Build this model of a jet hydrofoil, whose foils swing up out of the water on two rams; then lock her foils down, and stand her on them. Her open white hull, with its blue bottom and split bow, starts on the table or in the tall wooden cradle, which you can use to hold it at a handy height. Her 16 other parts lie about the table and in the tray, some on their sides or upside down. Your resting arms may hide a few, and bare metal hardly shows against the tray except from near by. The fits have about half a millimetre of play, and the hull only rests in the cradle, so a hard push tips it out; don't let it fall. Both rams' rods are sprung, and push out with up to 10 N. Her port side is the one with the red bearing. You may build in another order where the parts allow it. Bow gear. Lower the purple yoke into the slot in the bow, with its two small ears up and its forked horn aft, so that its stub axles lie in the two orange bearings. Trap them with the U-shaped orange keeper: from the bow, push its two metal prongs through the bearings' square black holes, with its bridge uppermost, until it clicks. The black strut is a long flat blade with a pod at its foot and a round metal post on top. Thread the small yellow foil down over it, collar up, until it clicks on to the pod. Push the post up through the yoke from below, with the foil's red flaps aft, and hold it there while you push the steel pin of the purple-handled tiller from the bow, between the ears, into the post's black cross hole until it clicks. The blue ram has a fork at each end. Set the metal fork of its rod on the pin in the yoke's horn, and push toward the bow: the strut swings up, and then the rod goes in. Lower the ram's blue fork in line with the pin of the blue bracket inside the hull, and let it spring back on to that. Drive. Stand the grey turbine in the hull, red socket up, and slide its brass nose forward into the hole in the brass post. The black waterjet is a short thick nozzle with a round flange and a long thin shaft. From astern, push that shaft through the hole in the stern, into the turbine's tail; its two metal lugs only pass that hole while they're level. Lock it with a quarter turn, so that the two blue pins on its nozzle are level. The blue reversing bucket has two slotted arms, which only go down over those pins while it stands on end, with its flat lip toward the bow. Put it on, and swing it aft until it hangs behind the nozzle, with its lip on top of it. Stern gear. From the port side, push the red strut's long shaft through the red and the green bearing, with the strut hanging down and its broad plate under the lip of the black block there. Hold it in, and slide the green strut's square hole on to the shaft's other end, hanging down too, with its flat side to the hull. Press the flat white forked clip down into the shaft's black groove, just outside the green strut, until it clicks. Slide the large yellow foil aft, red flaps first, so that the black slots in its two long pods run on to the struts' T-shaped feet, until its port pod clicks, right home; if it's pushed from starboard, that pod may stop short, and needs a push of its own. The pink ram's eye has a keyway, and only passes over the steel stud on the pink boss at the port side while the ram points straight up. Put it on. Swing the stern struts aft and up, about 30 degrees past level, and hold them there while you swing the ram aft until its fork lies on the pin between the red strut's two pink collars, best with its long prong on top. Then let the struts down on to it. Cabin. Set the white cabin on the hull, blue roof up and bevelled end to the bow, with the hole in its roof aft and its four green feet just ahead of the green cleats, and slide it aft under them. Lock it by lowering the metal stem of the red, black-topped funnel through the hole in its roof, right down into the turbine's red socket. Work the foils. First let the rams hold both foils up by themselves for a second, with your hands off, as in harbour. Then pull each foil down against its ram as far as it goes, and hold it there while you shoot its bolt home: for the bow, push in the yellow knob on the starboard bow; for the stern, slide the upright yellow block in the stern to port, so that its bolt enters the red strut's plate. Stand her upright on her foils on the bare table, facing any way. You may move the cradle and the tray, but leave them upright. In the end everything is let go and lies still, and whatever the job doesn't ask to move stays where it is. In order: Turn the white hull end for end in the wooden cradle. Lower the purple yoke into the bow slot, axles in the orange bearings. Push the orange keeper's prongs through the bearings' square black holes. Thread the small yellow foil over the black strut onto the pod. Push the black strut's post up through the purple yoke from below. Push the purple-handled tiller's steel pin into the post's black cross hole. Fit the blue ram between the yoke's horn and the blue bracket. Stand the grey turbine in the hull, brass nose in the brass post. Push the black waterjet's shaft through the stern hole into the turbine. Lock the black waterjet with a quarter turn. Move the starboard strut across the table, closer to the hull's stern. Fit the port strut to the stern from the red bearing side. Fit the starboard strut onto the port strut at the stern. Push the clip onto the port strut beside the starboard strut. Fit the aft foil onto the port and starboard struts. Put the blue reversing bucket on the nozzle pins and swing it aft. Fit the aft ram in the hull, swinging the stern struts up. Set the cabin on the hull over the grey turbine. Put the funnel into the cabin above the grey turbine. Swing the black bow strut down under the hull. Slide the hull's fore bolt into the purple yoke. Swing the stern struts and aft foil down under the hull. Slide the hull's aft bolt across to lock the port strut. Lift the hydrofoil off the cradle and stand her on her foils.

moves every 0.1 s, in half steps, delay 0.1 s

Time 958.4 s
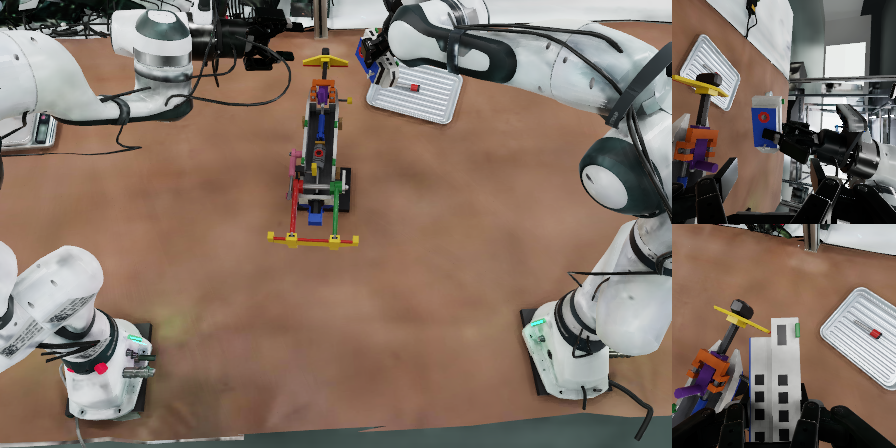C565 R521724459470593520589520541045e606641348 L482701451591532525530405508074e369638340

R460462454492512501490
R458462455490514502490
R448458452490516502490
R464466459491514499490
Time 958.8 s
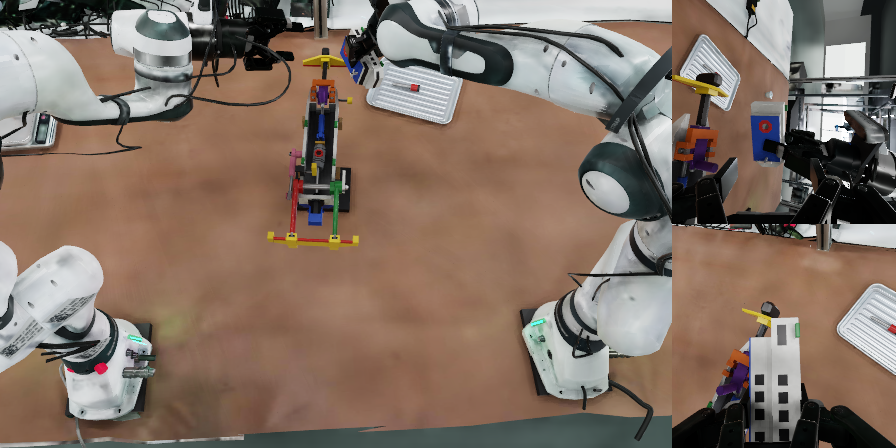C565 R512718454467593519590524538045e605641347 L482701451591532525530405508074e369638340

R457466459491514499490
R456468462491514499490
R455470464492514501490
R457472468492514501490
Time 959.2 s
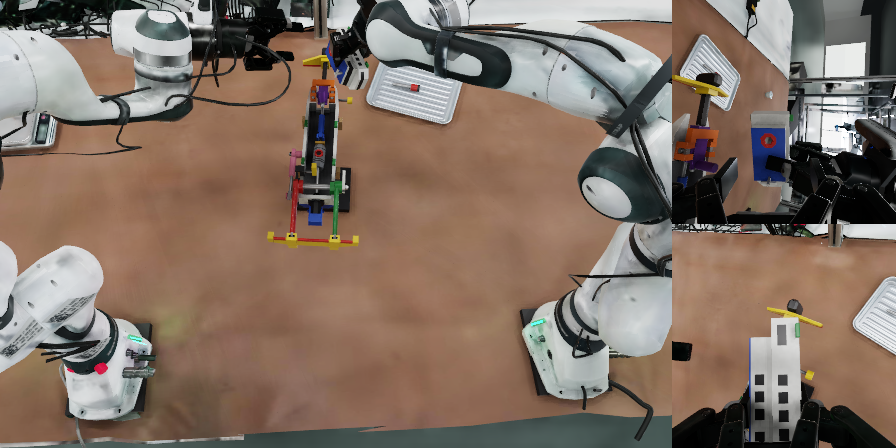C565 R504713448465592518590528534045e604641346 L482701451591532525530405508074e369638340

R463480474493512499490
R469486478492512497490
R475490482492512497490
R479494485492512497490
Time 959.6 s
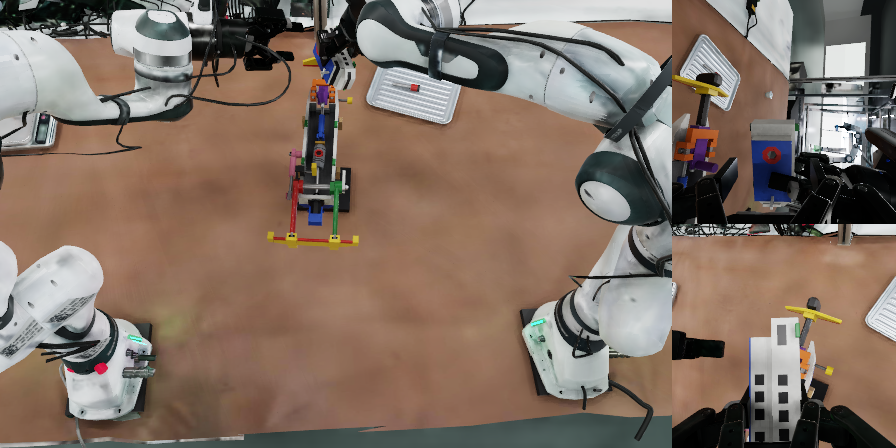C565 R497709445463591517590531532045e603642345 L482701451591532525530405508074e369638340

R484494487495510498490
R486496486495510498490
R488494486493510499490
R488494486493510499490
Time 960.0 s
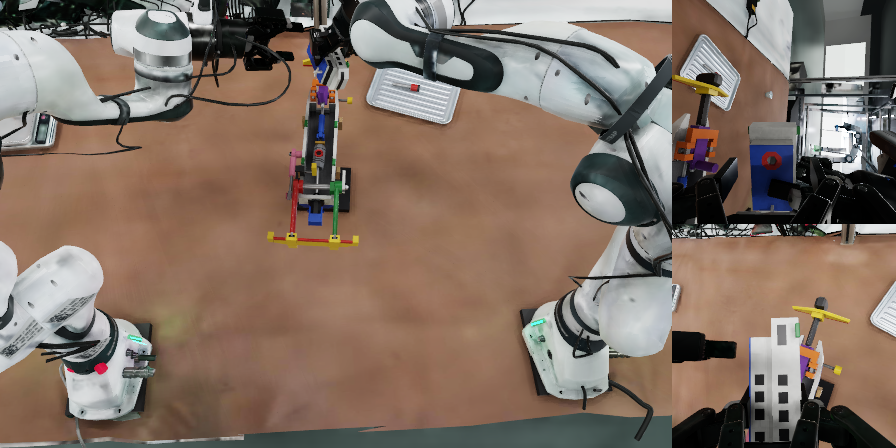C565 R494707444462591517590531530045e601642345 L482701451591532525531405508074e369638340

R490496487492510497490
R494498490494510496490
R498502490494510496490
R501504491494508496490
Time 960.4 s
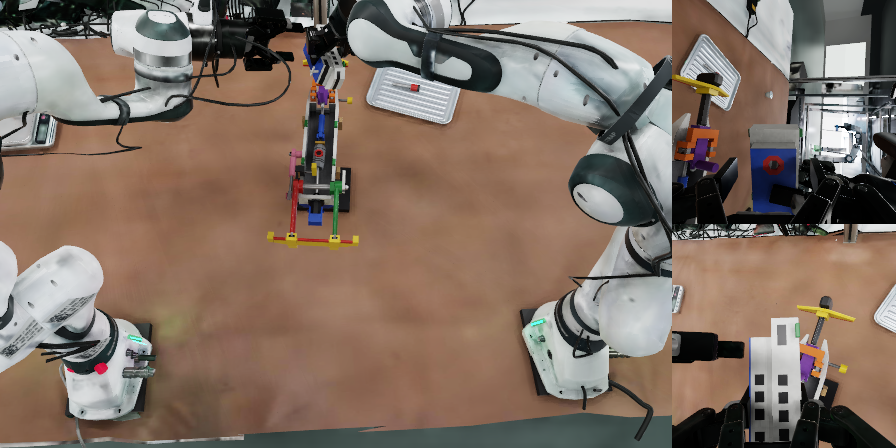C565 R492706443462591517590532529045e601642346 L482701451591532525531405508074e369638340

R503504490494508496490
R503504492494508496490
R503502492494508496490
R503502492494508496490
R503502492494508496490
R503504492494508496490
R503504492494508496490
R502502495497506497490
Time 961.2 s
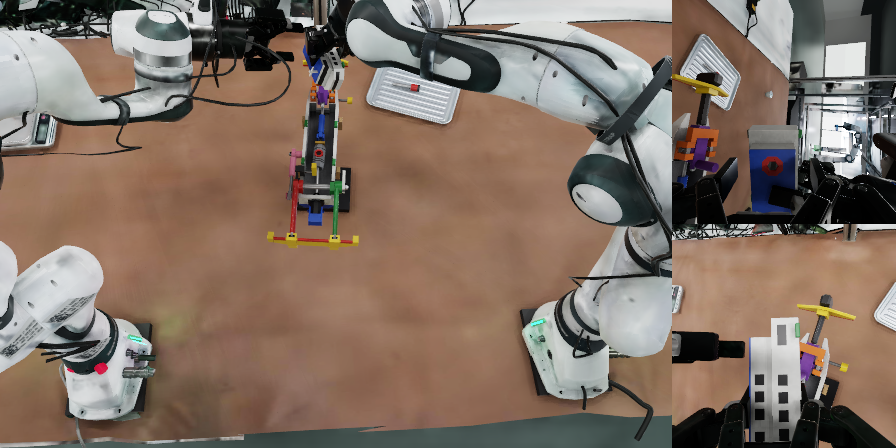C565 R492706442462591516590532528045e601643346 L482701451591532525530405508074e369638340

R502502495497506497490
R502502495497506497490
R502502495497506497490
R502502495497506497490
R502502495497506497490
R503502497
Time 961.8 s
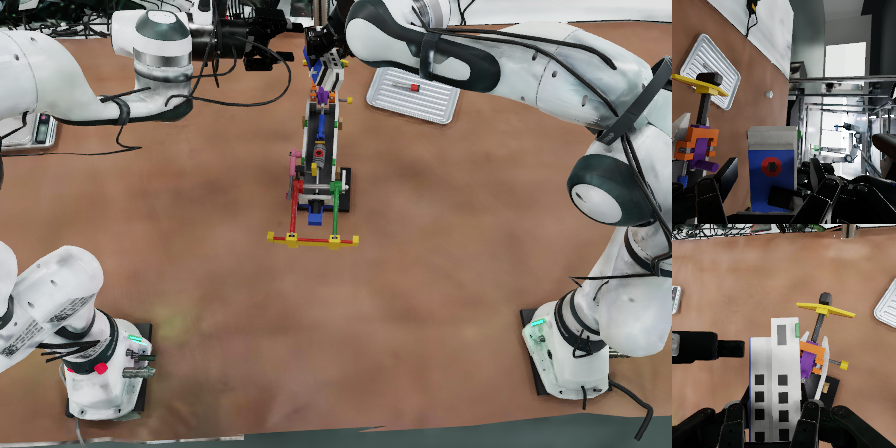C565 R492706442463591516591532527045e600643346 L482701451591532525530405508074e369638340

R504502498
R504502500
R504502500
R504502500
R504500500
R504500500
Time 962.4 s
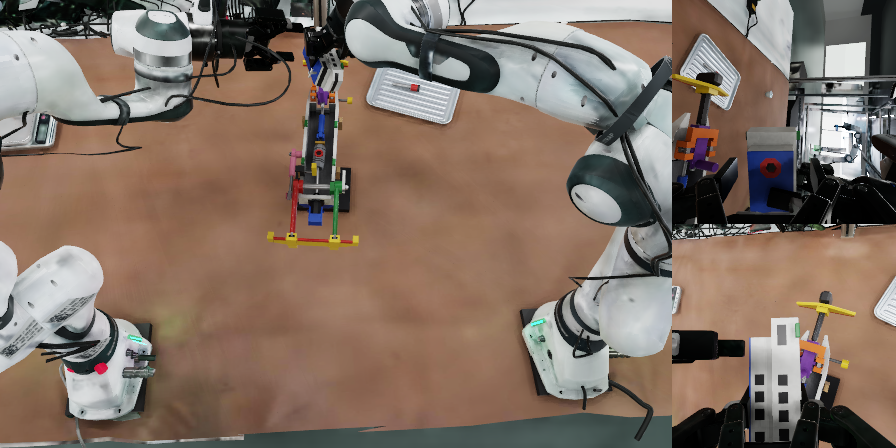C565 R492706442463592516591532526045e600643346 L482701451591532525530405508074e369638340

R504500500
R504500500
R504502500
R504502500 L515508505
R504502500 L529516508500496500500
R504502500 L529516508
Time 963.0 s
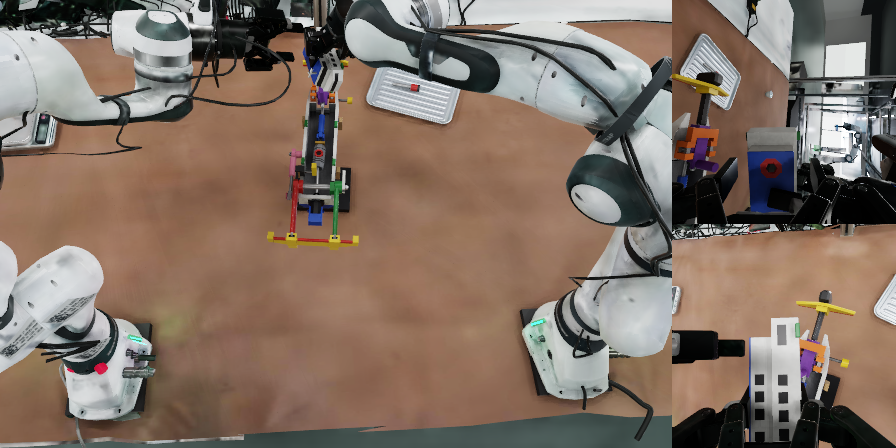C565 R492706442463592515591533526045e600643346 L482702450591532525531405509074e369638341

R504500500 L537514511
R504500500 L536510515
L534508521
L532508521
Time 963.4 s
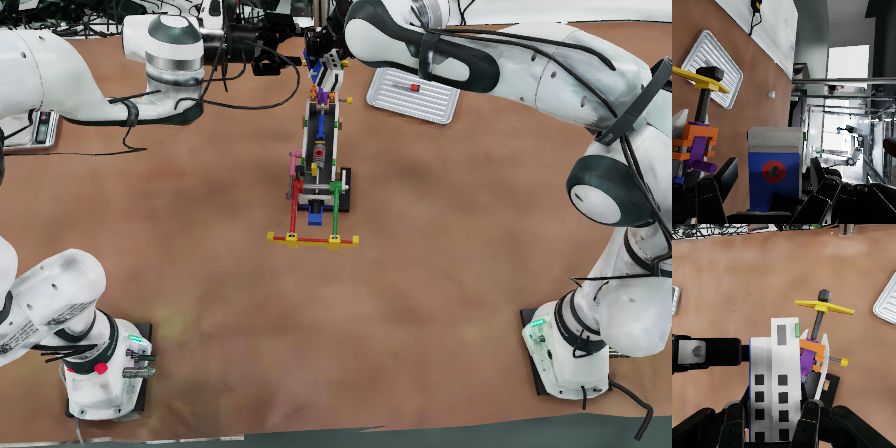C565 R492706442463592515591532525045e600643346 L486704450591533526531406511074e368639344

R503500503 L530508520
L527510519
L520508518
L519508516505500502500
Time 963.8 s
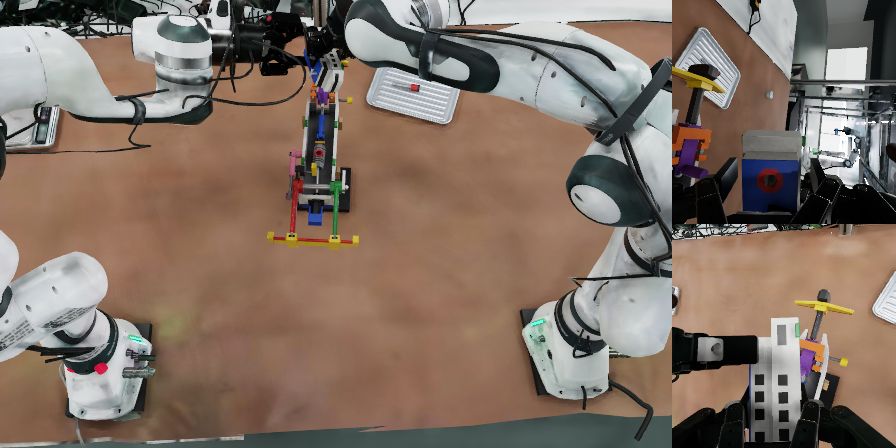C565 R492706442463592515591532525045e600643346 L490705451591532526529405512074e368641348

L519510516505500502500
L519510516507502501500
L516508513507502501500
L512508513507502501500
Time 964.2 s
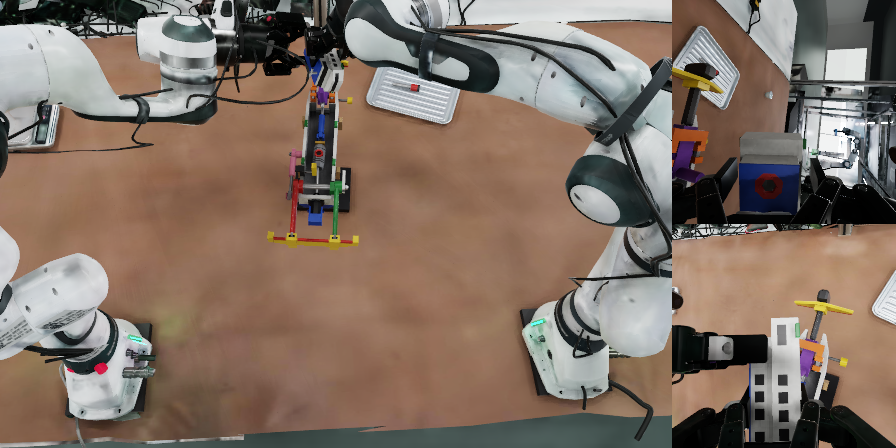C565 R492706442464592515591532525045e600643346 L491705452591531526529405513074e368642351

L510506513508502503500
L507506512508500503500
L509506511508500503500
L508506510506500504500
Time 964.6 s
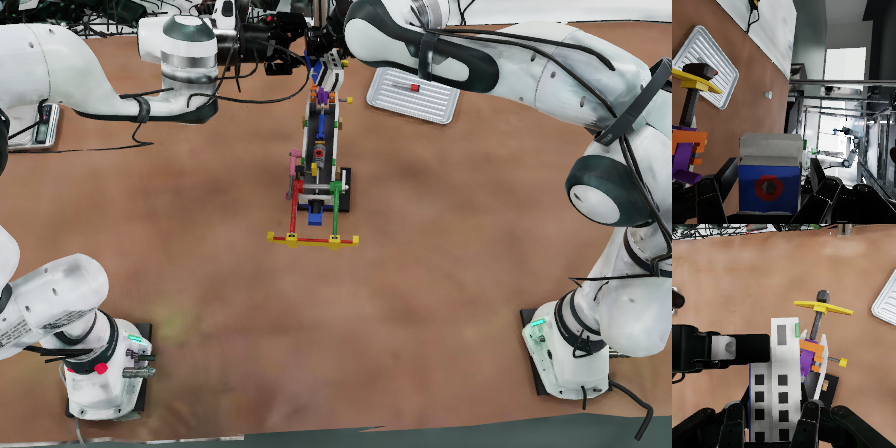C565 R492707442464592516592532525045e600643346 L492706452591531526529405512074e367643351

L508506510506502504500
L508504510505502502500
L506504510505500502500
L508504510
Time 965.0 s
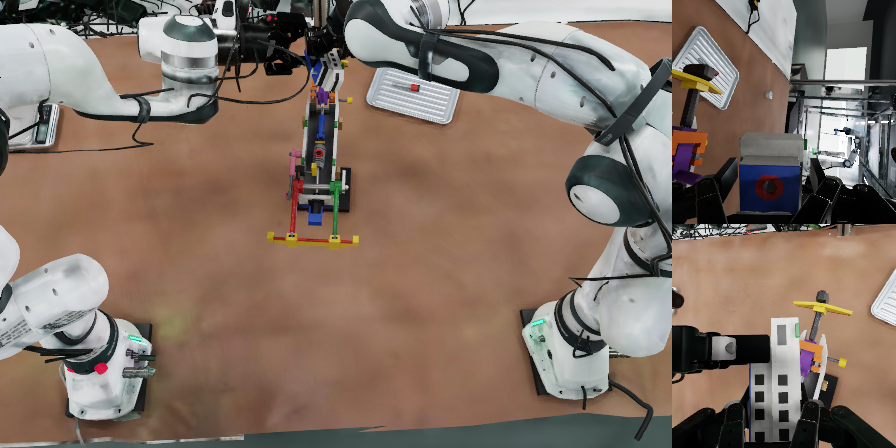C565 R492707442464592516592532525045e600643346 L492706452591531526529405512074e367643352

L508504510
L508504510
L508504510
L508504510
L507504508
L507504506
L502502506
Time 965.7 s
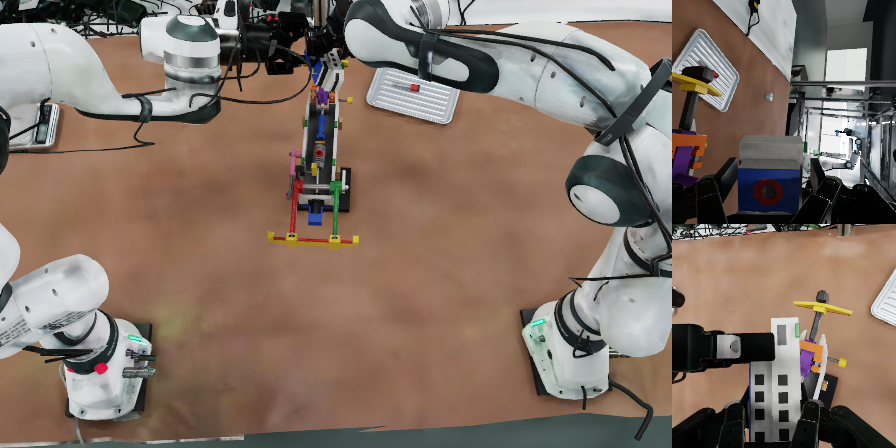C565 R492707442464592516592532525045e600643346 L492706453591532527530405511074e367643353

L500502504
hold
hold
hold
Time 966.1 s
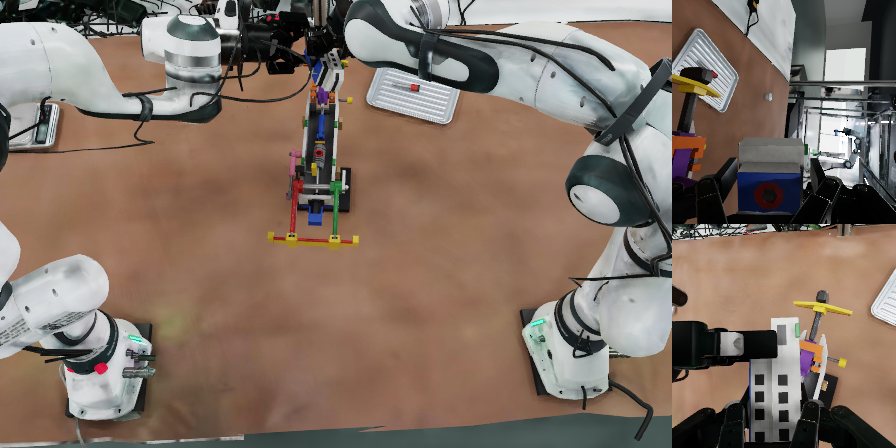C565 R492707442464592516592532525045e600643346 L493706454591531527529405511074e367644354

hold
hold
hold
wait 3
L500500500500500500460
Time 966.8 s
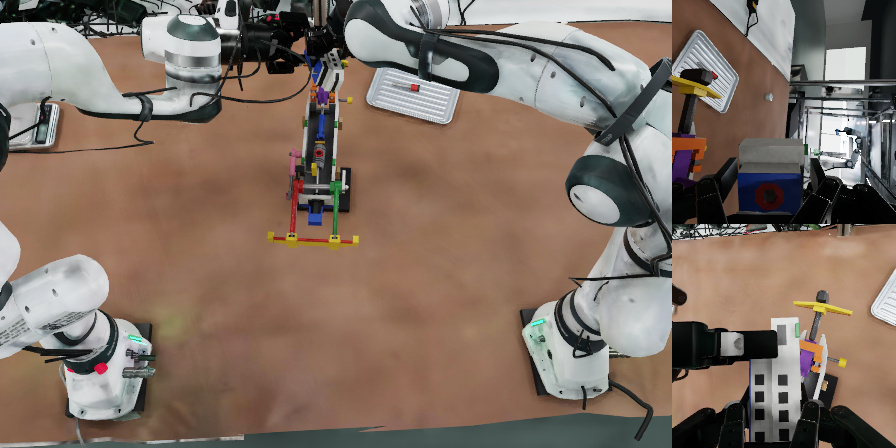C565 R492707442464592516592532525045e600643346 L493706454591532527530405510074e367644354

L500500500500500500460
L500500500500500500460
L501498497500502500460
L501498497500502500460
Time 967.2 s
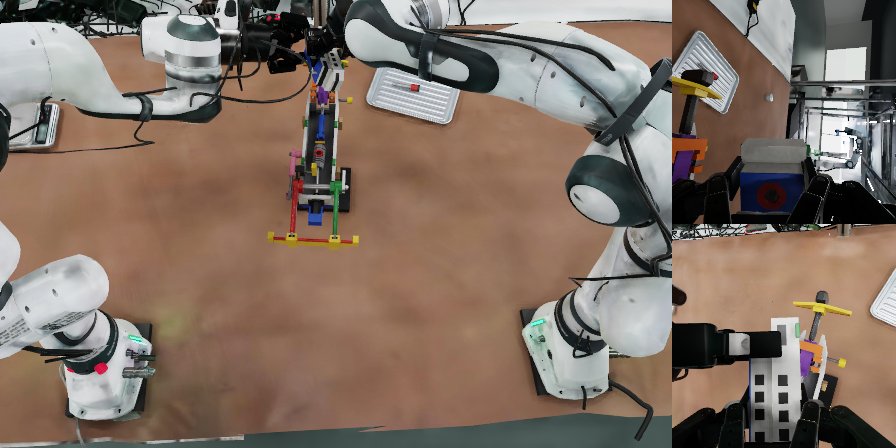C565 R492706442464592516592531525045e600643346 L492706454591532527530405510062e367644354

L501498497500502500460
hold
hold
hold
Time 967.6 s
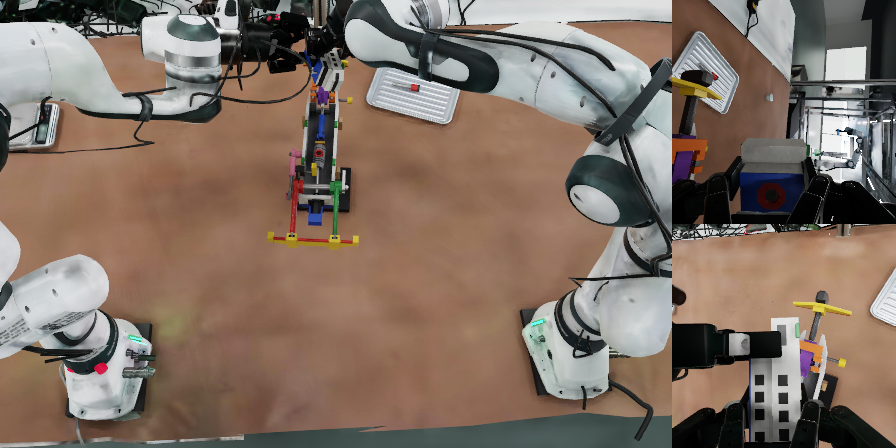C565 R492706442464592516592531525045e600643346 L492706454591532527530405509062e367644354

hold
hold
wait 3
R499500498500498500514
R499500498500498500512
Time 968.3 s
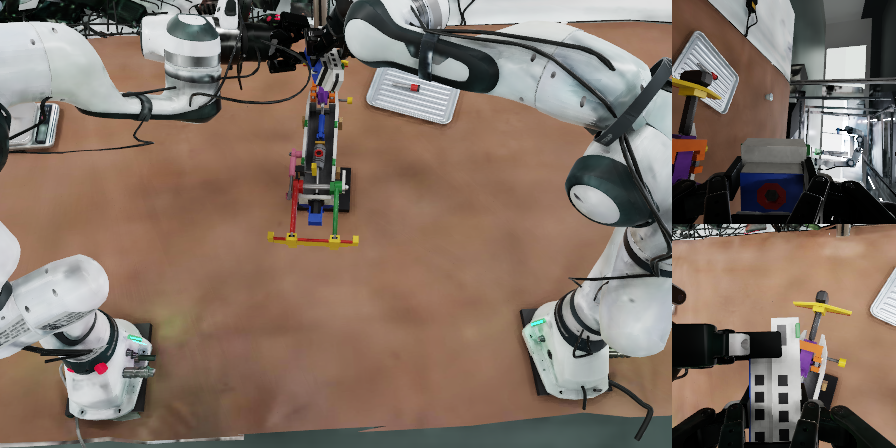C565 R492706442464592516592531525045e600643346 L492706454591532527531405509061e367644354

R499500498500498500512
R499500498500498500508
hold
hold
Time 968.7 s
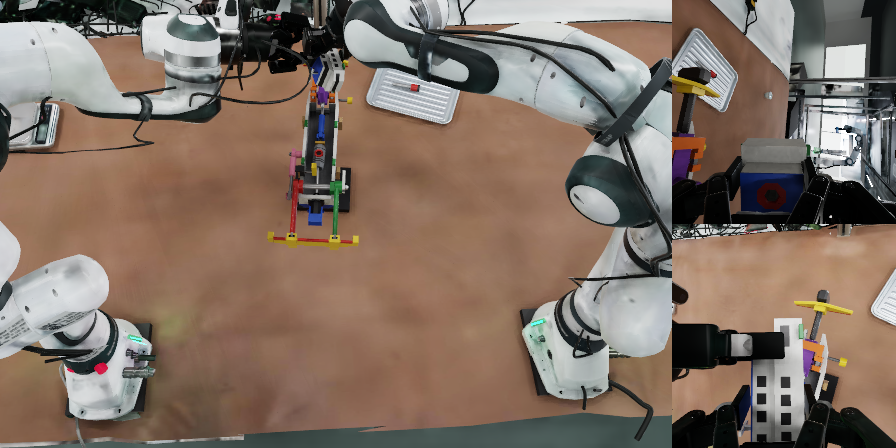C565 R492706442464592516592531525057e600643345 L493706453591531526530405509061e367644354

hold
hold
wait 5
R514474497
R526446489
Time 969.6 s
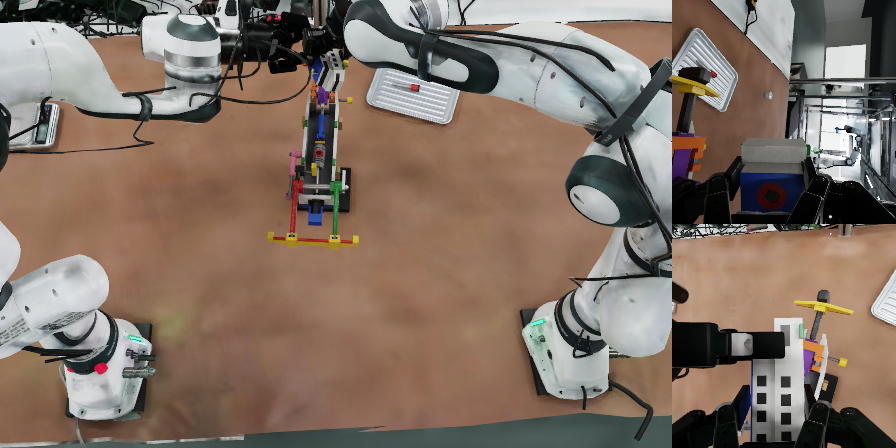C565 R492706442464592516591531525057e600643345 L493706453591531526530405510061e367644354

R536422483
R534432484
R543440467497488508500
R552452453493476514500
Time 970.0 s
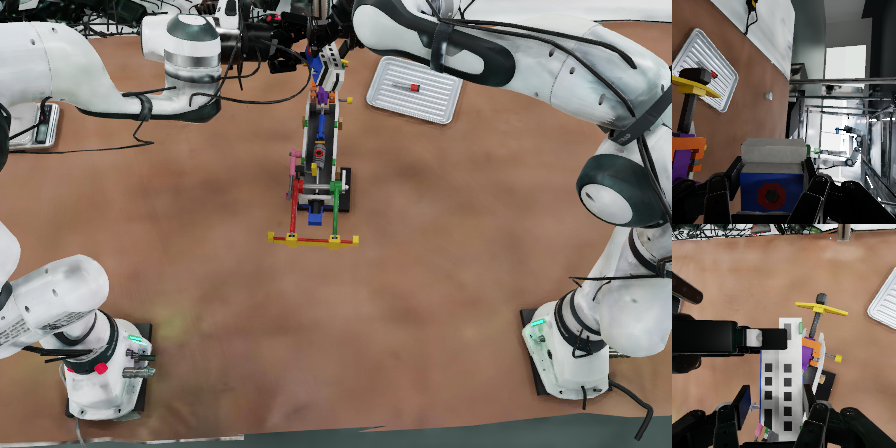C565 R495698440463592515591532527057e604641344 L493706453591532526530405510061e367644354

R555476443489464520500
R553492433484458524500
R546512434484456524500
R539526437485456526500
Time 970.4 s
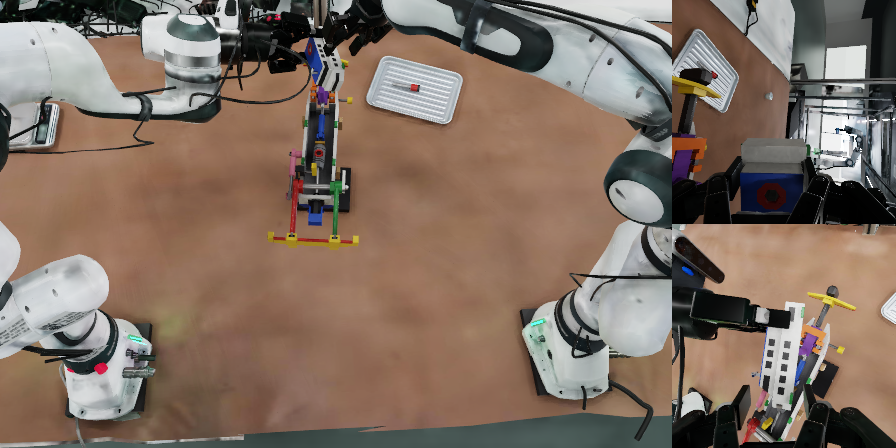C565 R501693435455589504582540541057e611638343 L493706454591532526530405510061e367644354

R529542445485456526500 L500500489509512501490
R522552452485456526500 L500500478520526502490
R519560462486456525500 L501500470529538501490
R516564470486458525500 L498502464533544502490
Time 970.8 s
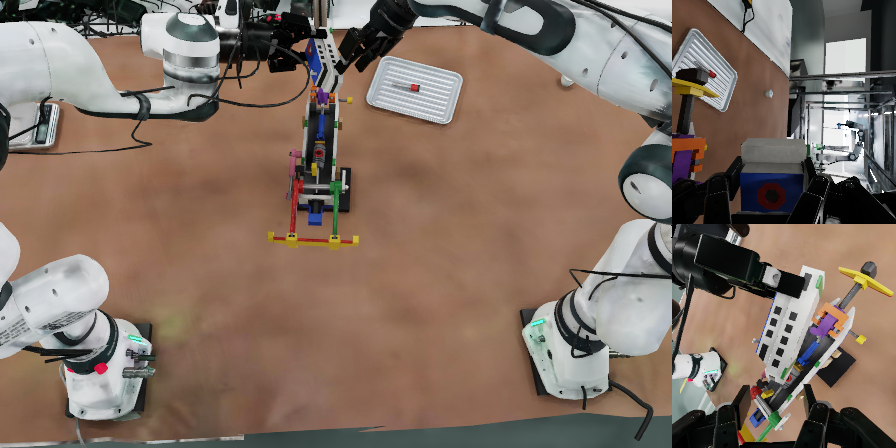C565 R505698428446583485564552556057e615637343 L493706452592532523532405504061e366644354

R511568480486458523500 L498506462533546502490
R507572486486460523500 L499506461535548501490
R505576491486460523500 L503504460535548501490
R502574495488460522500 L505500464536550498490
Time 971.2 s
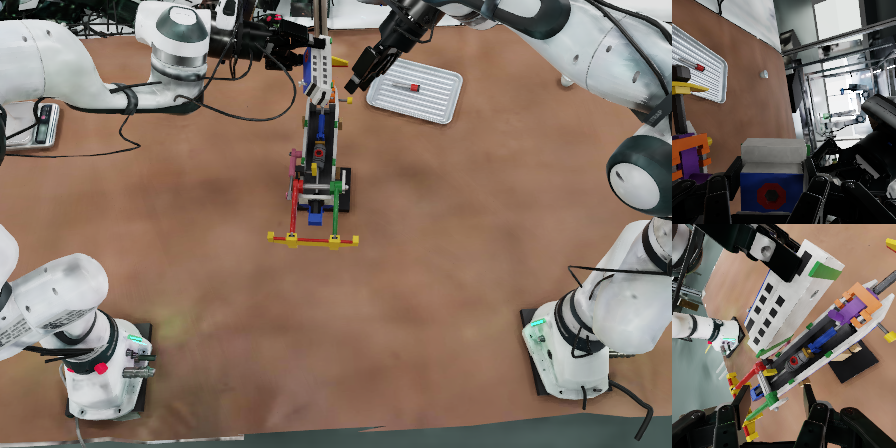C565 R509706422442574466542563565057e613639346 L492707447594533507534408482061e365644354

R500572496488458522500 L506494467535550496490
R499568498488458522500 L508492471534550493490
R497568499488458522500 L510494472534550493490
R496568500487458521500 L512496471533550491490
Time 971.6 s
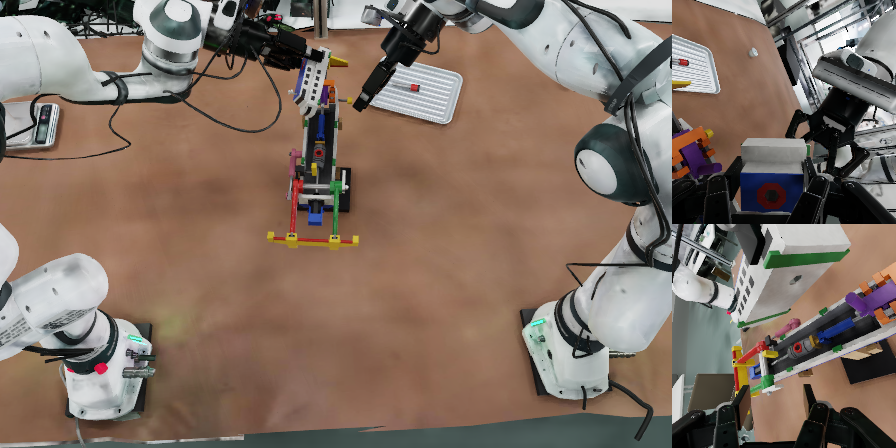C565 R511717419445565448519571568057e606643354 L491707441592537491531414460061e364645356

R496570500487458521500 L514496471533550491490
R494570500487458521500 L514496471533550491490
R494570500486458523500 L512494471534552493490
R496570500486458523500 L512494471532552493490
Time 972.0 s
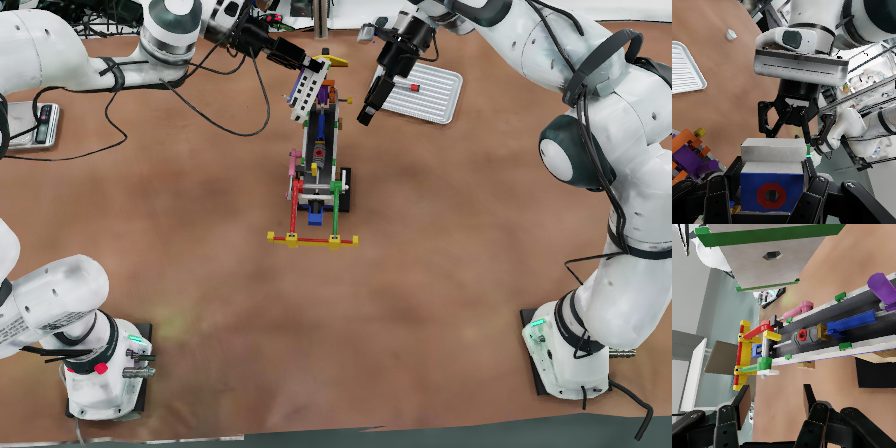C565 R513726416453556432495576565057e599652364 L490708436588541477521422440061e363648359

R496570502486458523500 L512494471532552493490
R498570501488458522500 L513496473531552492490
R493552505491472515500 L510498472531552492490
R493534509495484509500 L510500472531552492490
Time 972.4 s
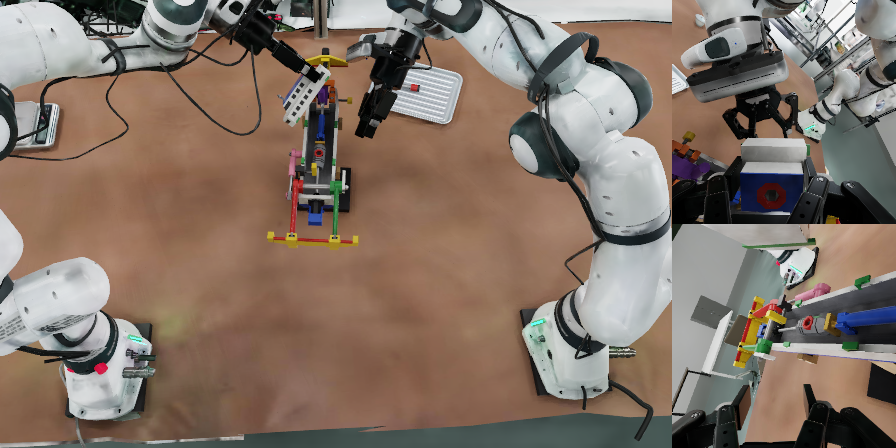C565 R514735414463545419472578556057e593663374 L490707431580549464507434425061e364650363

R494516511499494503500 L508500473529552492490
R495502509 L508500473529554492490
R495498509 L508500471529554492490
R496500506 L508500473529554492490
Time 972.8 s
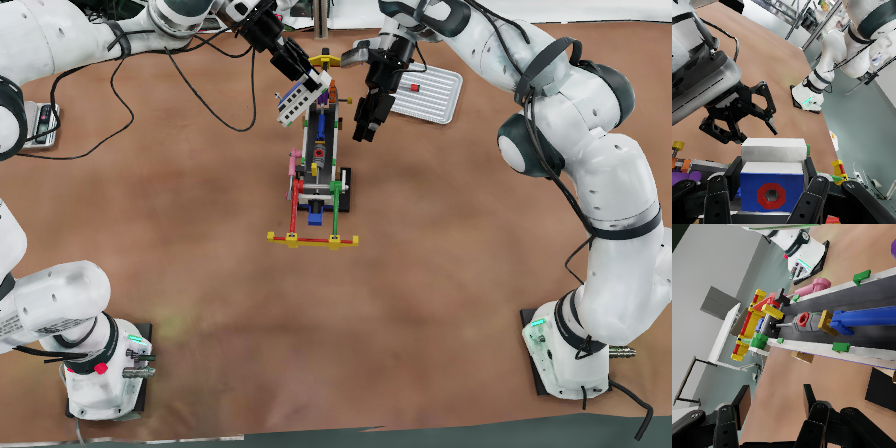C565 R513738415467544416467578554057e591668377 L490707427569557455489446416061e367652366

R498504505 L508502473530554494490
R499506503 L506502472528554495490
R499506503 L506504472528554495490
R499506503 L506504472528554495490
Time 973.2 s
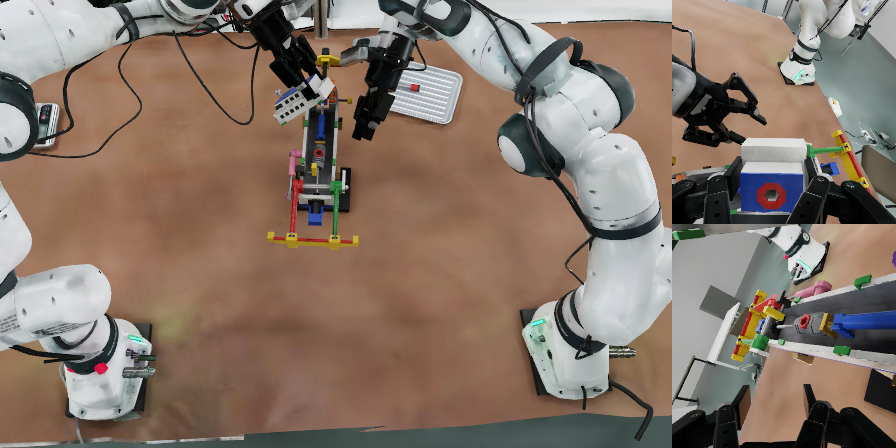C565 R513738415467544417466577554057e591668377 L490707422557566450470460413061e371654367

R499506503 L504506472528554495490
R499506503 L504506472528554495490
R499506503 L504506472526554496490
R499506503 L503506471526554496490
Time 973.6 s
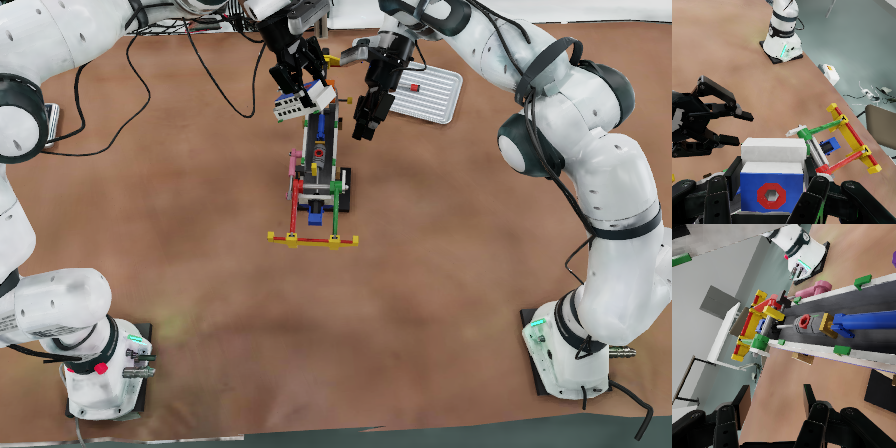C565 R513738415467544416466577554057e592668377 L490707418544575450451473417061e375654367

R499506503 L503506471527554498490
R499506503 L502504469527554498490
R498506501 L501506470528556499490
R496504502 L497506471528556499490
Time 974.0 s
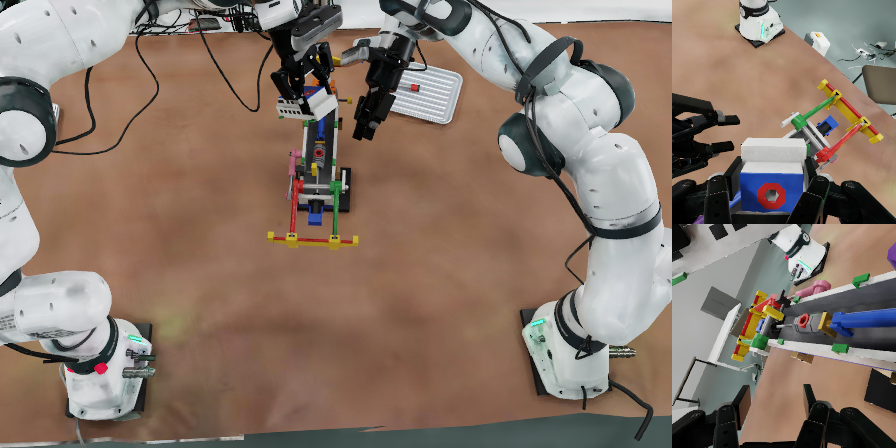C565 R513738415466543416467578553057e592669378 L491708414532583454434484427061e379654367

R496502502 L495514478529556501490
L493518483529556501490
L494526490529556501490
L495530493529556501490e510500498
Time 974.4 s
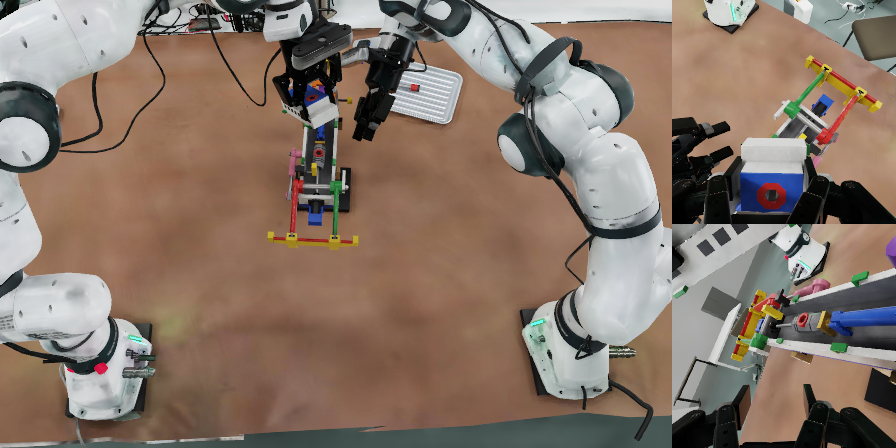C565 R513739415466543416467578553057e592669378 L491710412520590462419494442061e382653365

L493536494529556503490
L493538492529556503490
L497542493528556504490
L498544494529554503490
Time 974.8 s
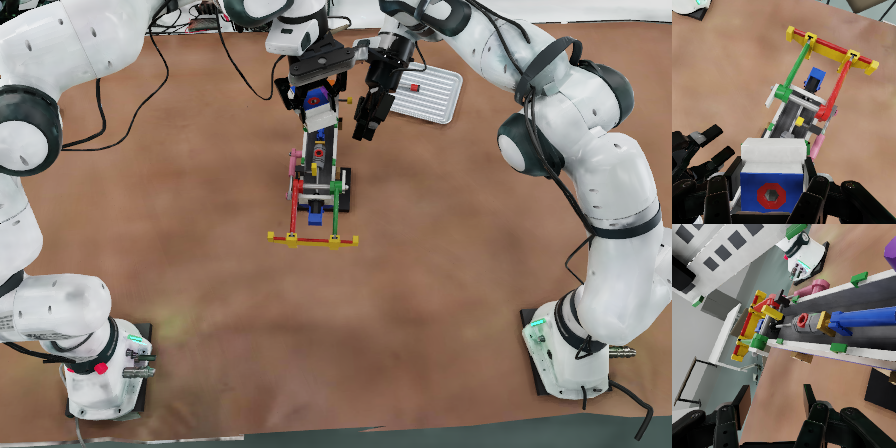C565 R513738415466543416467578553057e592669378 L490713412510596474408499462061e384652363

L498544494531554502490
L498542494531554502490
L493554494530554505490
L490564496528552506490
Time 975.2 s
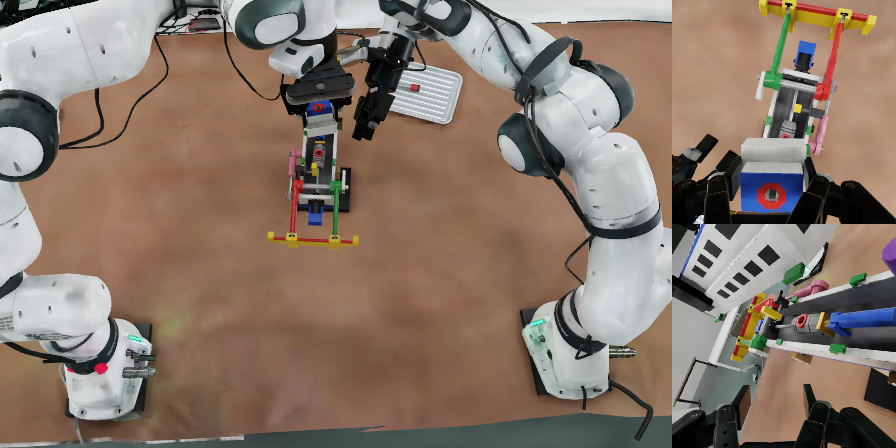C565 R513738416466543416468578554057e592669378 L492718412504599488401502483061e384650361

L488556496521540504490
L487554495512528502490
L488548496505520502490
L488544498503516501490
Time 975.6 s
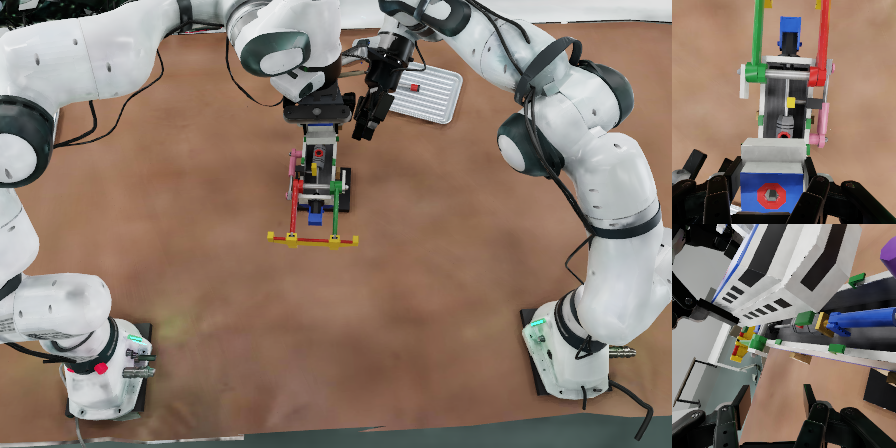C565 R513738416466543416468578554057e592669378 L492725412501600498400501498061e384648358

L493540499501516502490
L495534498500514500490
L497530497500514500490
L499530498500512500490
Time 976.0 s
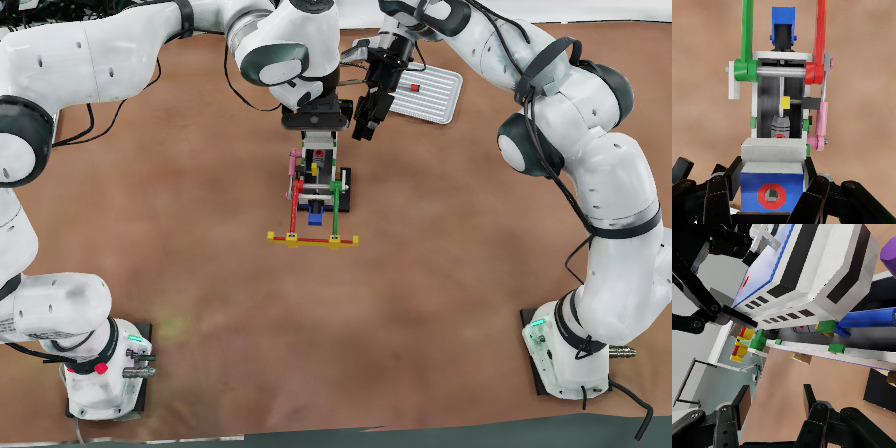C565 R513738416466543416468578554057e592669378 L491730412501600499400501500061e383648358

L497530499498512501490
L499532498498512501490e494510517
L499530498497512499490
L503526497497510499490
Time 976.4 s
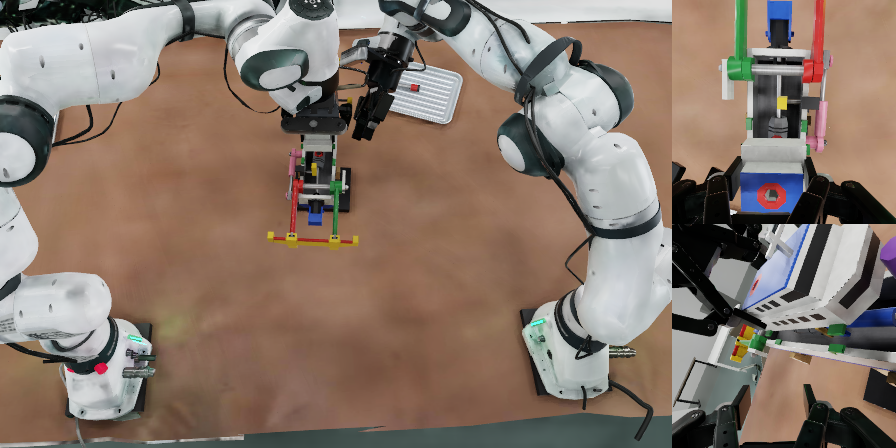C565 R513738416466543416468578554057e592669378 L490732412500600500400500500061e383648358

L505520496497510497490
L507518495495510498490
L507516495495510498490
L506514493495510498490
